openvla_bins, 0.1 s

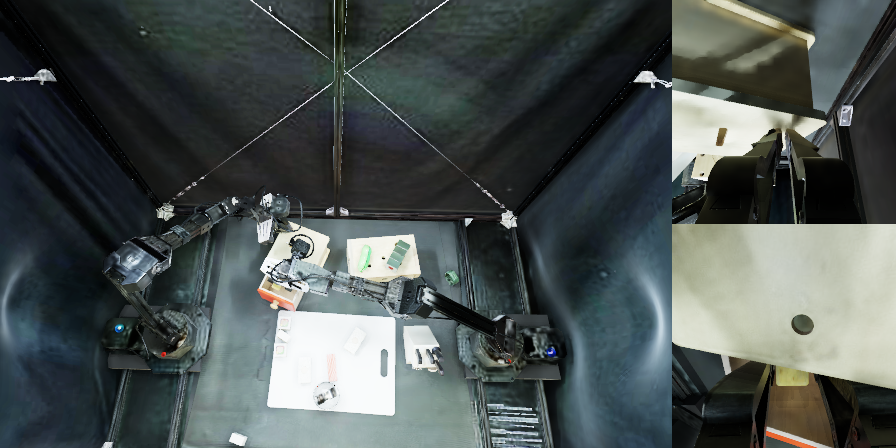R -176 177 1239, -31 25 92, 86 48 16, 25. L -146 16 1253, 68 31 67, -1 -90 44, 0. Camera 1256, 1 -44 -90

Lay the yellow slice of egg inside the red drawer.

128 128 128 128 128 128 59 128 128 128 128 128 128 0
